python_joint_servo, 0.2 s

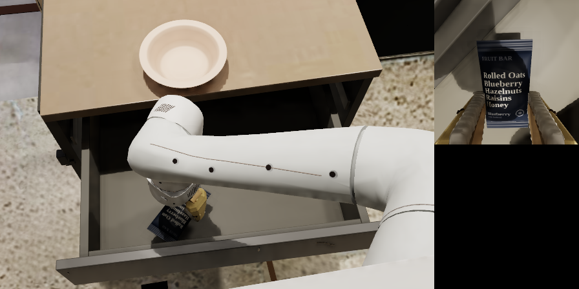R joints 10 22 44 96 -18 68 -74, 485 54 -147, 0 0 -100, 70 72 0, 56. Camera 152 39 690, 48 -8 -88, -16 -99 0
arm.servo_j([0.179, 0.388, 0.770, 1.681, -0.317, 1.178, -1.296])
arm.gripper.move(0.056)

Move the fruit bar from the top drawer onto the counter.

arm.servo_j([0.158, 0.359, 0.757, 1.667, -0.288, 1.207, -1.271])
arm.gripper.move(0.015)
